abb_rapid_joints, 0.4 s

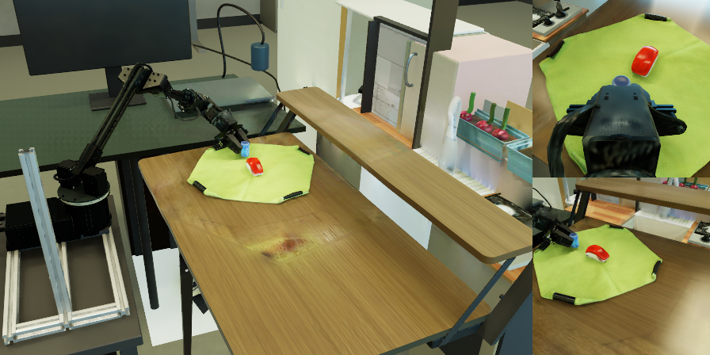R joints 45 56 -29 -57 89 122, 392 202 31, 41 -75 -51, -87 -49 1, 20. Camera 10 -995 637, 31 82 -49, 94 -35 -1
MoveAbsJ [45.1,56.0,-28.9,-57.4,88.7,122.1], vmax, fine, tool0;
g_MoveTo 20.1;

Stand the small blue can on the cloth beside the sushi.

MoveAbsJ [45.6,56.1,-28.7,-58.2,88.7,122.8], vmax, fine, tool0;
g_MoveTo 0.0;
